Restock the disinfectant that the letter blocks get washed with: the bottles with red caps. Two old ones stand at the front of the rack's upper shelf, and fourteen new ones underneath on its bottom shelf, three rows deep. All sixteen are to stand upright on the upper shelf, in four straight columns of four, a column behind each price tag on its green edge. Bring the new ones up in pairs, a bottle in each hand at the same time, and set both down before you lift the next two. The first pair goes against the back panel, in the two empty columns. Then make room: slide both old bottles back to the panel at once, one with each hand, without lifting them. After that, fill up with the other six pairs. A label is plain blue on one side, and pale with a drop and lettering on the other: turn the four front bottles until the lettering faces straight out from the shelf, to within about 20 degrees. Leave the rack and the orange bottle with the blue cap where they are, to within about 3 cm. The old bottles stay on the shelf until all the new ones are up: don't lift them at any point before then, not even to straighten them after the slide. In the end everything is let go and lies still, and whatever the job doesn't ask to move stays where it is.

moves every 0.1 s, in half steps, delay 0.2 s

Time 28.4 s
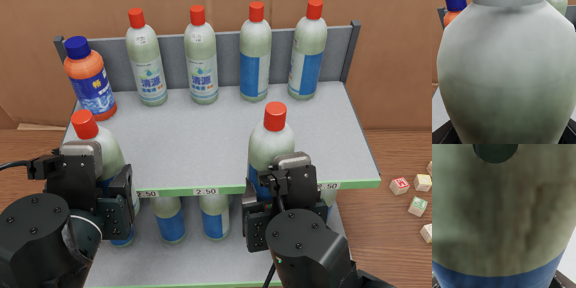C548 R513607334482519596598502518057 L454598333505521598600501494058

R504434636514496505490 L520436633518516497490
R502428638518498507490 L514442635518512497490
R502420638522498509490 L510440636520510497490
R500416630524500509490 L510434628522506497490
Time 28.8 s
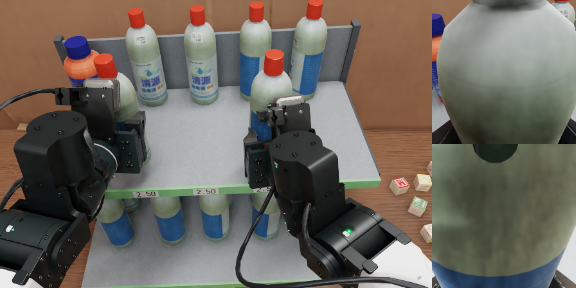C548 R514609363483522596599500517057 L457599362510523597599501489058

R500416624522500509490 L508430620524504497490
R500430592522502509490 L504440588524502497490
R503444564524502507490 L501452560524502497490
R507466532518502505490 L497476528518500497490
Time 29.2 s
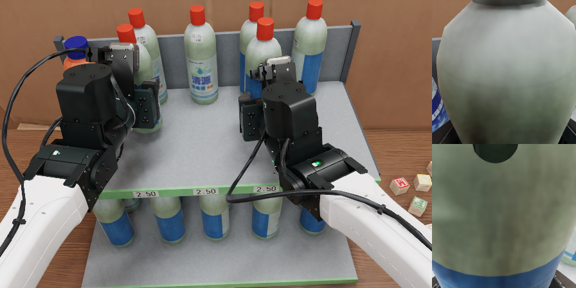C548 R513612382484522596599501516057 L459602382511523597599501488058

R507480516512502503490 L497490512512500497490
R504490504508502502490 L500506502506500500490
R502510500502502498490 L504528500498502500490
R504510498500502498522 L504516500500500500522
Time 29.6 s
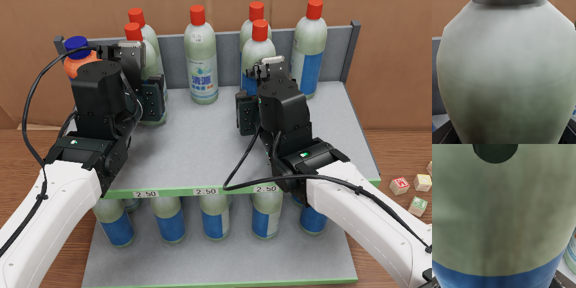C548 R512616387483521596599501517057 L459607386511523597599501488058

R504510498500502498522 L504510500500500500522
R504508498500502498519 L504512500500500500519
R504512496 L502514498
R506514496 L502516498
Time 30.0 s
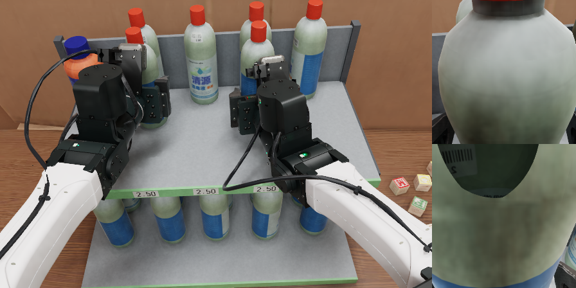C548 R512616387483520597599501517078 L459606386511521597599501488079

R506514496 L502516498
R506514496 L502516498
R504508498 L502510498
R504500498 L502504500
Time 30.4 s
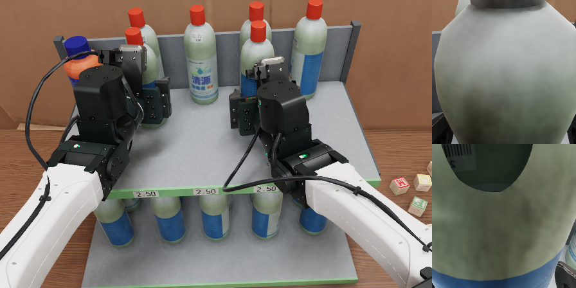C548 R512617387483521596599500517078 L459608386511522597599501488079

R504498498
R504498500
R504496500
R502494498
